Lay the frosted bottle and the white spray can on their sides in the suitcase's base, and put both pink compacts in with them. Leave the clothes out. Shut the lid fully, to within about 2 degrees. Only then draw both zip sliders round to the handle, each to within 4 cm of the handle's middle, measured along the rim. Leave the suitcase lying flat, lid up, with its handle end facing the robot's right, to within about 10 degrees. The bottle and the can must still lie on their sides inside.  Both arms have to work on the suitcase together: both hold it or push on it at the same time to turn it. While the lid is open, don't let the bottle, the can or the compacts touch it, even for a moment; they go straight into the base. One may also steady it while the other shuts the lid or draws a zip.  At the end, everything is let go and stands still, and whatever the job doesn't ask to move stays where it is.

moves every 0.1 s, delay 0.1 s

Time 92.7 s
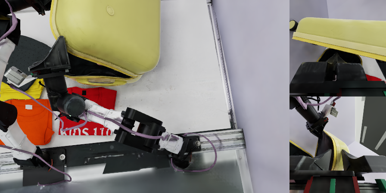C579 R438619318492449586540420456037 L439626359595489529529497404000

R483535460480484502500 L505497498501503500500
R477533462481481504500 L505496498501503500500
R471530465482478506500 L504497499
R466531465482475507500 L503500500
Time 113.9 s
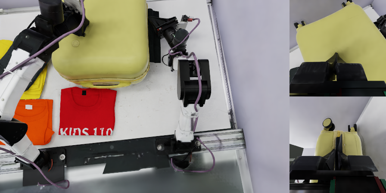C579 R506689382452501588499600499008 L446659358536552578591501458000

R500505499 L494500495
R500505499 L494500495
R500505499 L494500494
R500505499 L494500494
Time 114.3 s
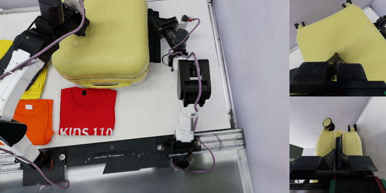C579 R506689382452501588499600499008 L446659358536550578591501458000

R500505500 L494500494
R500505500 L494500495
R500504500 L495500496
R500504499 L496500498
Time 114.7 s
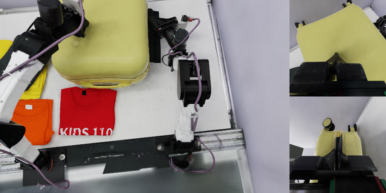C579 R506689382452501588499600499008 L446659357536550579591501458000

R500504500 L497500499
R500504499 L498500499
R500504499
R500504499
R501505501 L496512494494500502500
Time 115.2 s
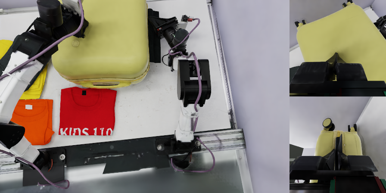C579 R506689382452501588499600499008 L445659357535551579591500459000

R503505503498501500500 L494524490490500504500
R502505505 L494532487487500506500
R500504507 L495540485485501507500
R500504508 L494546485483501508500
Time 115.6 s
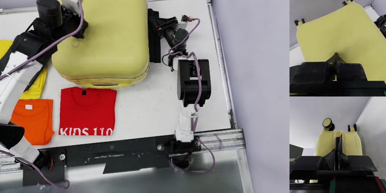C579 R506689383452501588499600499007 L445659356535552578591500459000

R499504509 L493550484481501508500
R498503508 L493554483480501509500
R497503508 L493557482479501509500
R497503507 L493556484480500509500
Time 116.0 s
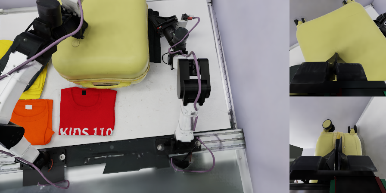C579 R506689384452501588500600499007 L445659355535553578591500459000

R497503506 L494556485481500509500
R497503506 L494556485481500509500
R496503506 L494556485481501509500
R496503507 L493556486481501509500
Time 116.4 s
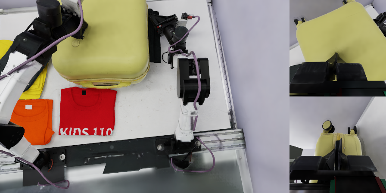C579 R506689386452501588500600499007 L445659355535553577591500459000

R496504509 L493556486481501509500
R496504510 L494555485481501509500
R496504511498499501500 L494554485482501508500
R495504511497497501500 L494554485482501508500
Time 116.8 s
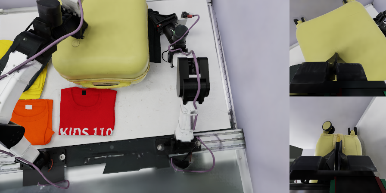C579 R506689387452501588500600499007 L445660355534553577591500459000

R495505510497496500500 L493554485482500508500
R494505511497494500500 L494554485482501508500
R494506512497492500500 L494554485482501508500
R494506513497491501500 L494554485482501508500
